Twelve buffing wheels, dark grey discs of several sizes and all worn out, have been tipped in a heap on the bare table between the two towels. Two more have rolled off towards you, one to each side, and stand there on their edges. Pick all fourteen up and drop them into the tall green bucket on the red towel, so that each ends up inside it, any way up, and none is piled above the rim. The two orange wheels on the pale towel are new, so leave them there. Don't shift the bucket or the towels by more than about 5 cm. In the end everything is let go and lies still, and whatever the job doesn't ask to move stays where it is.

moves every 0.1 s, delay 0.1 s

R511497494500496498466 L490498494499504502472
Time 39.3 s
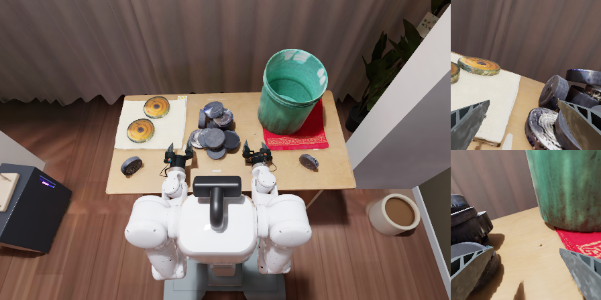C561 R530791423492523597596529501081e539763282 L439783420499511599594467504081e443762277

R522493487500492497466 L479495487498507504472
R532492484500492496479 L470493484498507506485
R531492483500491495495 L471494483498508505500
R530492483500490495500 L471494483498509505500
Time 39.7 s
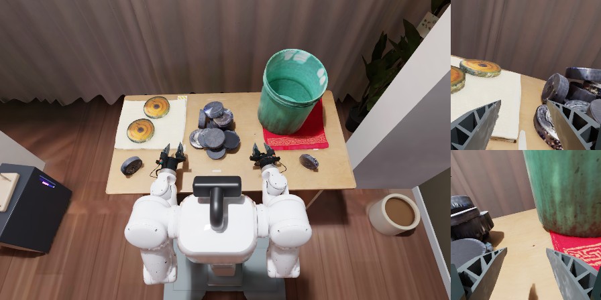C561 R538788418482523596596527512048e547762278 L432781415509513599596471495054e435761273

R531492484500491495500 L470494483498508506500
R532492485500491495500 L470494484498508506500
R531492485500491495500 L471495484498508506500
R532493485500491495500 L470496484497508506500
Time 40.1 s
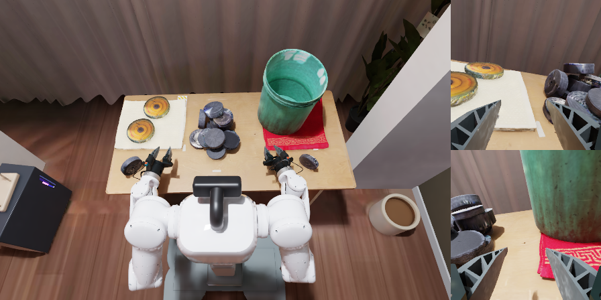C561 R549784412470524592594522525047e560758274 L421779409520516597596477483053e423757269

R532494484500491495500 L471497483497508505500
R533494485500491494500 L470497483497508506500
R532495485500491494500 L470498483497508506500
R533495486500491495500 L470498484497508506500
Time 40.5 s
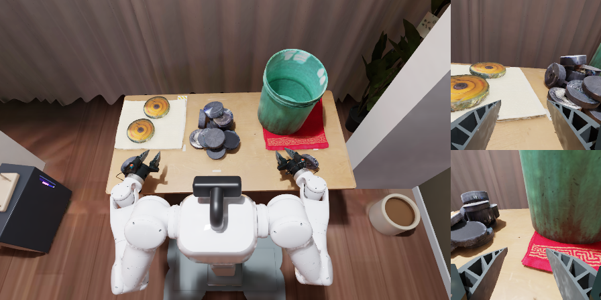C561 R561781405458526587591516539047e572752272 L409777402531521593595484472053e411751267

R533496486499491495500 L470499484497508506500
R533496486499491494500 L469499484497508506500
R533497486499492494500 L469499484497508505500
R533498487498492494500 L470500484497508505500
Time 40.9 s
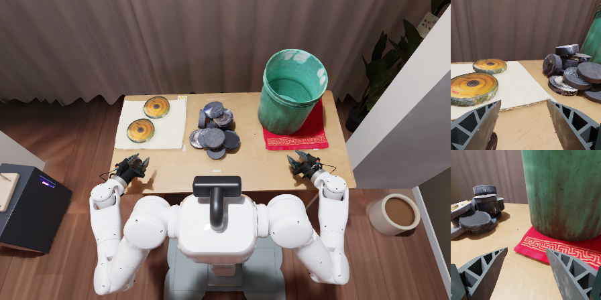C561 R573779399449530581586510551047e582746273 L398776395541527587591489460053e401745267

R533498487498491494500 L470501484497508506500
R534499487498491494500 L469501484497508506500
R534500487498492494500 L469501484496508506500
R534500489498492494500 L470503484496508506500
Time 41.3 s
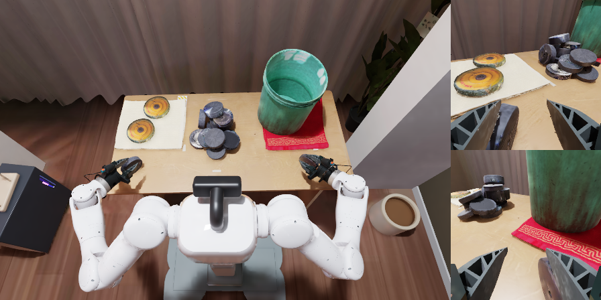C561 R586779393441536572578506562047e591739277 L387776388550534580586494449053e392738269

R533500489498491494500 L470503484497509506500
R533501489498491494500 L470505484496509505500
R532503490497492495500 L471505486496508505500
R520502495498496497500 L482503492498504504500
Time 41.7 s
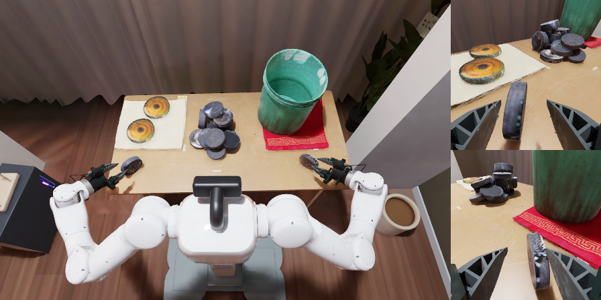C561 R600780386434544561569502573047e599732284 L374777381558543569577498437053e384732275

R517501497499496497500e513484512 L485504493499503503500
R516503494499494497500e514481515 L485505492499505503500
R519505494498495496500 L484505493498504503500e486483511
R514503496499497497500 L488503495498503502500e487482509
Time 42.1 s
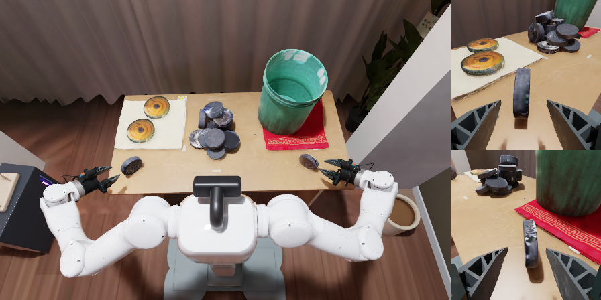C561 R606781384432547557565501576047e603727289 L369779378560545566574500433053e381729278

R510503499500498498500 L491508494497503502500
R508505499500498499500e506490512 L494508496499502501500
R507505500499498499500e507489512 L495506499500502501500
R507506498498498498500 L496505499e493490507
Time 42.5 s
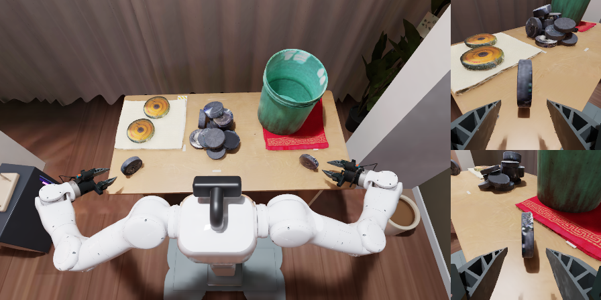C561 R609783384431548555562500578047e605725293 L365781376561548563572500430053e378724282

R506504500 L495504500499501501500e492487507
R506504500500498499500 L495508496497502502500
R504503500e503494510 L497505497
R502501502e503493505 L499502500
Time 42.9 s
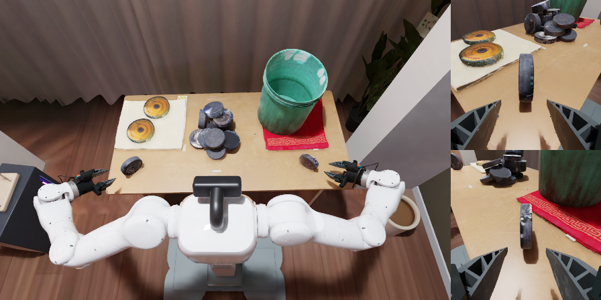C561 R611785383430549552560500580047e605724297 L364783376562550561570500429053e376722284

R502501499
hold
hold
hold
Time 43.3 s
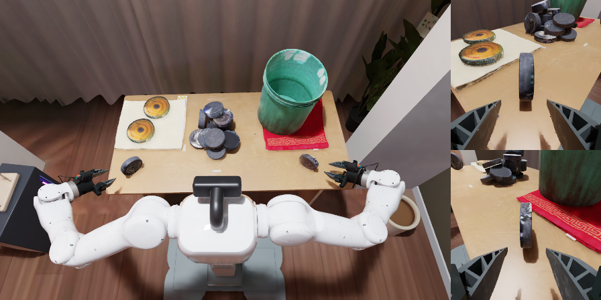C561 R612786383431550552560500580047e606723298 L364783376562550561570500429053e376722284

hold
R490501509 L509503507502498500500
R479503516 L518506515503495500500
R483504509 L515505508502497499500
R485508506499498501500 L512505507
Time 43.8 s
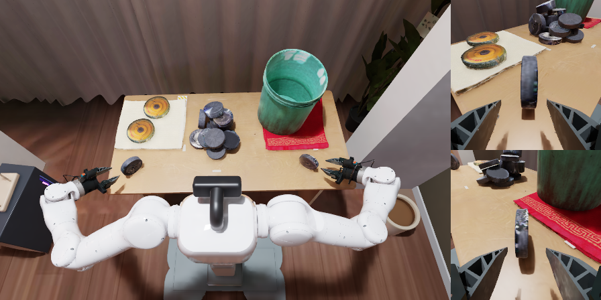C561 R608785387431550553560499580047e606723298 L367785380559548565573502432053e377723283

R485510508e500500506 L511507511501499500500
R484508511e500499505 L513507512
R490506505 L510505507
R492505505 L507504507
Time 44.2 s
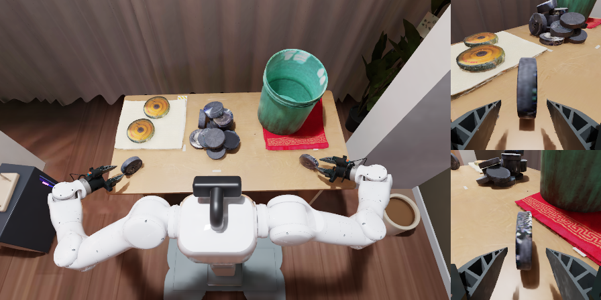C561 R602788390430550552559500581047e606724299 L371787383558547566574503433053e378725283

R492506504 L506504507
R491506504 L506504506
R493506503 L505504505
R493505503 L505504505
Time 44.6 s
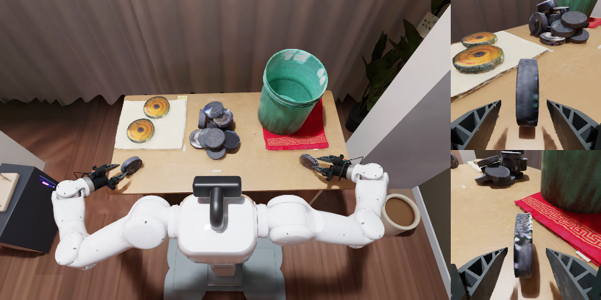C561 R600790392430550551559500581047e605725300 L373789386558547566574503432053e378726284

R493505503 L505503505
R495504502e501497503 L503502503
R496504502500500500460e502496503 L503502502500499500460
R498503501499499499460 L502502502500499500460
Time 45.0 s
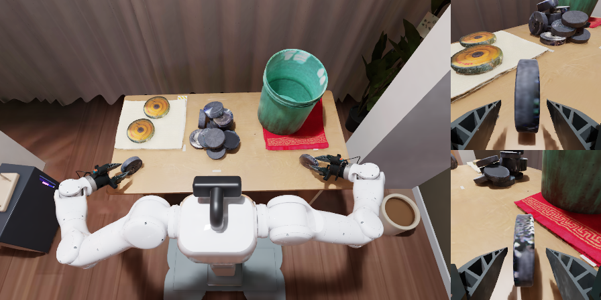C561 R598792394430550552559500580033e605725301 L375790388558547566574504433038e378727285

R498501501500499500467 L502502501500500499462
R499500500500500500480 L501501500500500499473
R499501499500500500480 L500501500500500500475
R500501499500500500480 L500501500500500500475
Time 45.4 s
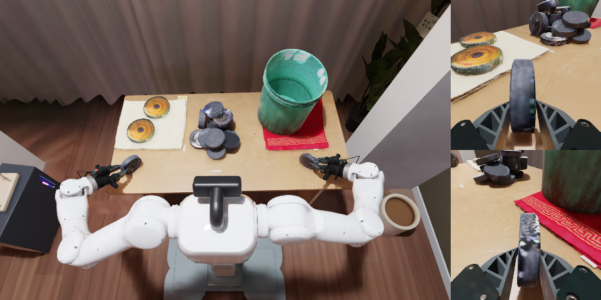C561 R597792394430550551559499581020e605724301 L375790388558547566574503433025e378727285

L500501500500499500475
hold
hold
hold
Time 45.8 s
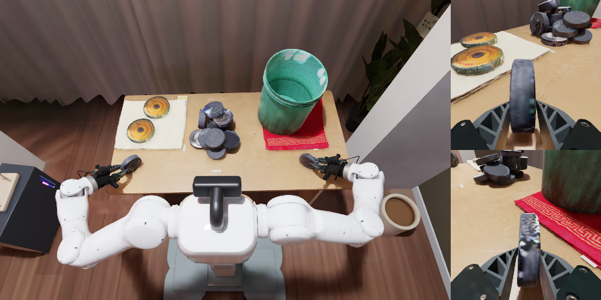C561 R597792394430550551559499581020e605724301 L375790388558547567574503433025e378727285

hold
R499493500 L506490502
R499487501 L512479504
R500483503 L519471507501501500490
R500483503 L523470509502502499490
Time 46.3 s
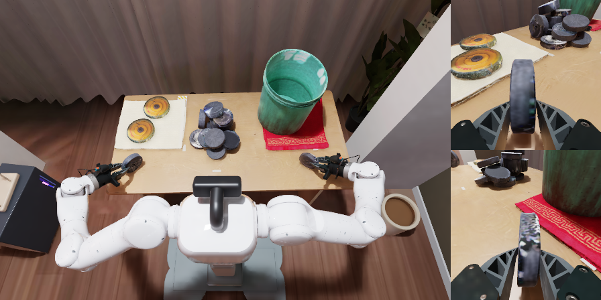C561 R597788394430550551559500581020e607722300 L379784389558548566575502434025e378726282

R499485502500501500490 L524473509503502499490
R499485502501502501490 L524475510503501499490
R498485502502501501490 L526475510502501498490
R499486502502501501490 L527474510502502498490
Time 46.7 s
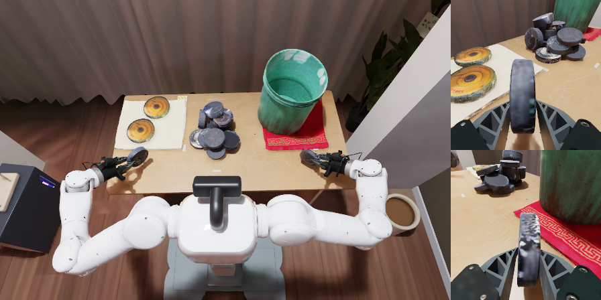C561 R597783395430548553560500580020e608718298 L388776392559546567574502433025e378724279

R499485503502502501490 L527473510503502498490
R498485503502502501490 L527473511503501498490
R498486502502501501490 L526474510503501498490
R498486501502502501490 L527474510503502498490
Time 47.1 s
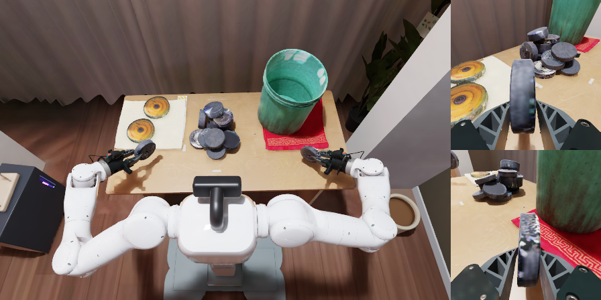C561 R596777396431545556562498578020e609714296 L399766396561543567573502432025e379724278

R498485502502502502490 L527474511503502498490
R497487501501501502490 L527473511503501499490
R497486502502502501490 L528472511503501499490
R497485503503502501490 L529471511503502498490
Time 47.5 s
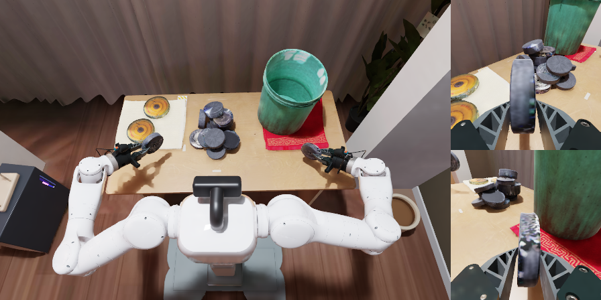C561 R595771397431542559565498576020e610711294 L409758400563540567572502431025e378724279

R497487501502502502490 L527473511503502498490
R498487501502502502490 L527474511503502498490
R498485502503502502490 L528473510503502498490
R498485502502502502490 L528473510503502499490e499504512
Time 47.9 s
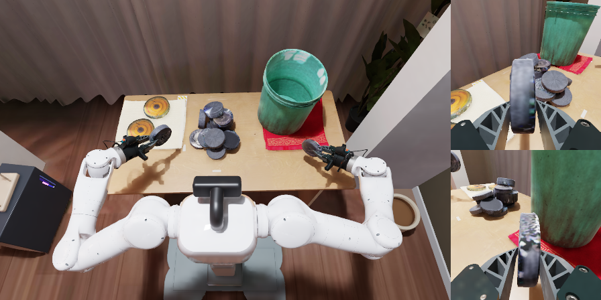C561 R595765398432538563567496575020e609712290 L420748404565536567571501430025e378724282

R498486502502502502490 L529473510503502499490e498503513
R497485503503502502490 L529472511504502498490
R497486502503502502490 L529474510503502498490
R498485502503502502490 L528474510502502498490
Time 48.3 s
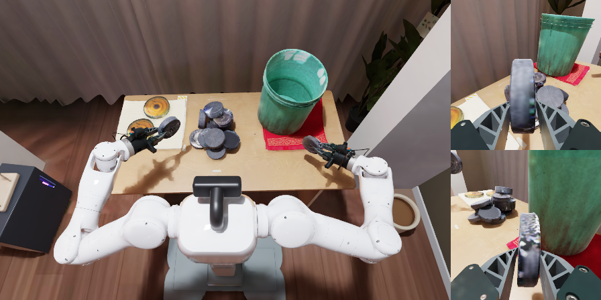C561 R594760399433535565569496573020e608713287 L431739408566533567570502429025e376725287

R498485502502502502490 L529473510503502499490
R498485502502502502490 L528474510503502499490
R498485502503502502490 L529475509503502499490
R498485502503502502490 L529474510503502499490
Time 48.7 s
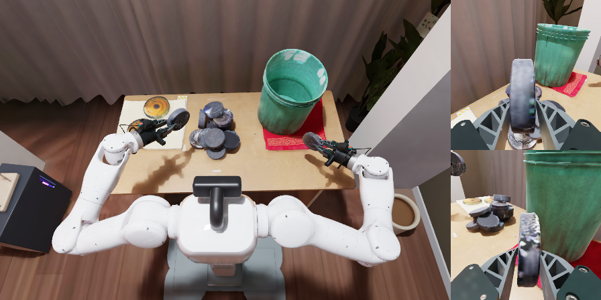C561 R593754399434531568571496571020e607715284 L442730412568530567570502428025e374722295

R498485502502502502490 L530474509502502499490
R498484502502502502490 L529475510502501499490
R498484502503503502490 L530474510503502499490e503504528
R498484502503503502490 L529474509503502499490
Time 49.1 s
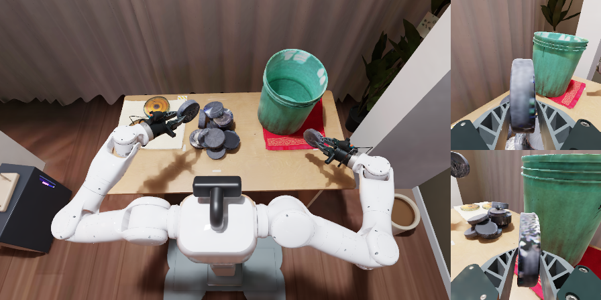C561 R592748400435527571573495569020e606716282 L453722416569529566569501427025e374720305

R497485502502502502490 L530472510503501498490
R497484502502502502490 L532473510503502498490
R498484502502502502490 L532473510503502498490
R498484502503502502490 L530474511503501498490
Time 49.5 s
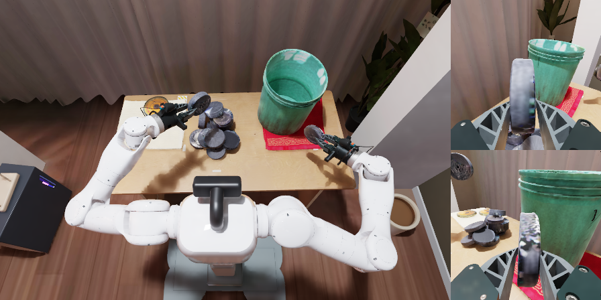C561 R591742400436523574575495566020e605717280 L465714420570527566568502427025e378725317

R498484502503502502490 L531475511503501498490
R497484502502502502490 L531477511503501499490
R498484502502502502490 L532478511502502499490e516498533
R497484502502502502490 L532478511502502498490e515493532
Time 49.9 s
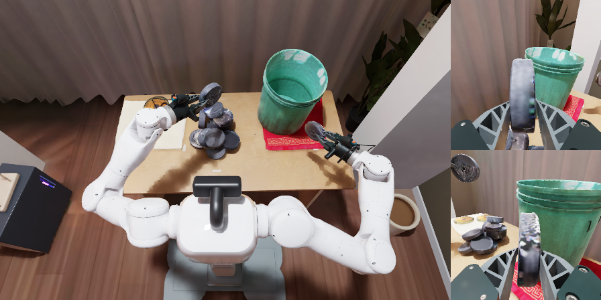C561 R591736401438520576577495564020e604719278 L477707425571525566567502426025e386730331

R498484502502502502490 L530480511
R497484502502502501490 L532482510
R498484503502502501490 L534482511
R497484502502502502490 L533483510502501499490e517488526
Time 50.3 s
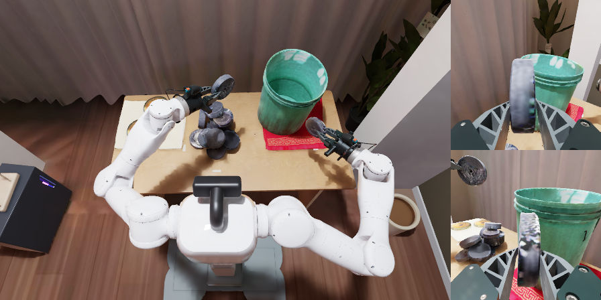C561 R590731402440517578579495562020e603720277 L490701429572524565567502426025e394728343

R498484502502502502490 L533484511502502498490e514484524
R497483503502502501490 L532486512
R498483503502502501490 L533487511
R497483503502502502490 L534488511
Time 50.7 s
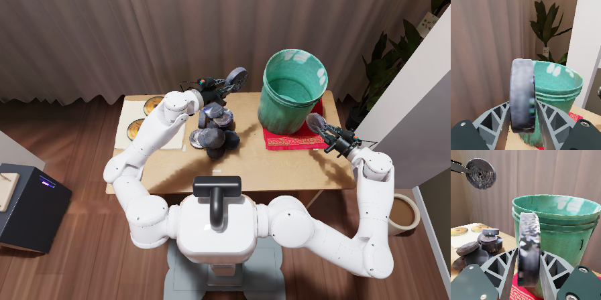C561 R589725403442514580580496559020e603720276 L503697434573522565566502425025e403724353

R497484503502502502490 L534489512502501499490e520485520
R497483503 L533490511e518482518
R497483503502502501490 L532492512
R497483504502502501490 L535492511
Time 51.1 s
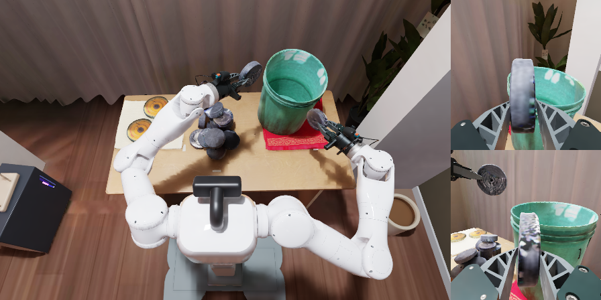C561 R588720404443512582582496557020e603721276 L517694439573521564565503424025e412720360

R496484503502502501490 L534493512
R497484504 L534495512501501498490
R496483504501502501490 L534496512
R497484505 L534497511e525486510
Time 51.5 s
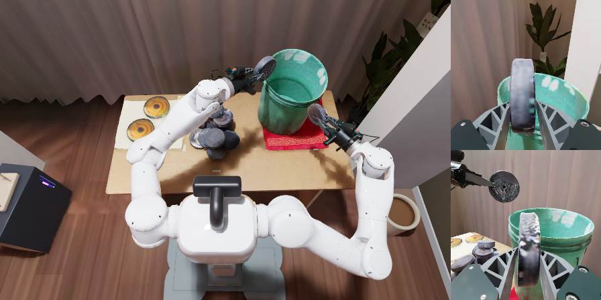C561 R587713406447510584584497554020e603721277 L532694445574520564565503424025e425716366

R495484505502501501490 L534497511501501499490e526485509
R496484506 L533498512
R495485505501501501490 L530500511
R497489504 L520497507
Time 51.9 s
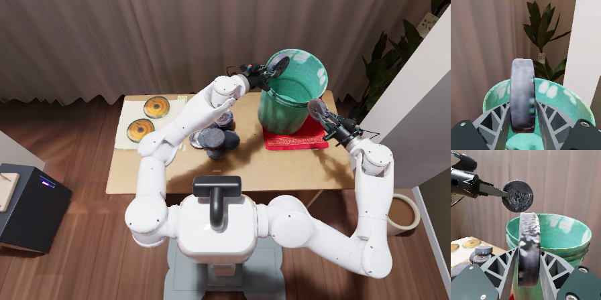C561 R586708408448508585585498552020e603721278 L546694449575520563564503423025e435712369

R497491503501501500490 L515497506501501499490
R497492504 L515498506
R496492504 L515500505
R497493503 L513498504
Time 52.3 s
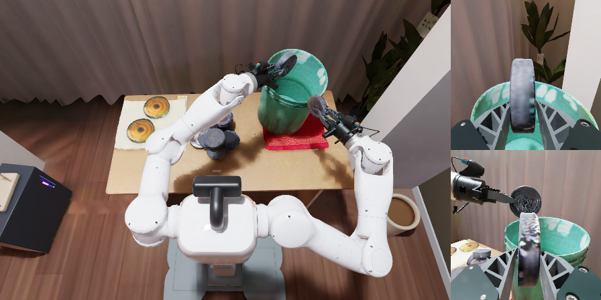C561 R586706409449508586586497551020e603721278 L551695451575519563564503423025e441710370

R498494502501501500490 L510497504
R498495502 L508497503
R498495502 L507497503501500499490
R499496502 L507497502
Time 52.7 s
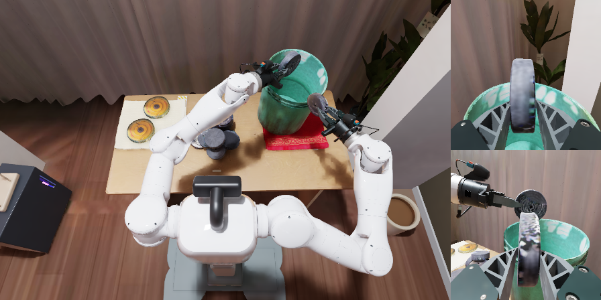C561 R585704410450507586586497551020e604721279 L555696453575519563564503423025e445709370

R498496502 L507497502
R499496502 L507496502
R499497501 L504496501501501499526
R499498501 L501496500501501499526
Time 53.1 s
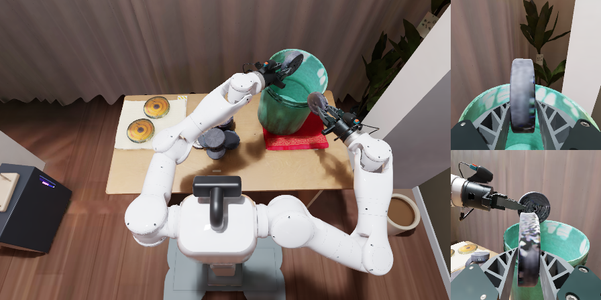C561 R585703410450507586586497551020e604721280 L558696453575519563563503423027e447708370

L499497501501500499520
L499498501
hold
hold
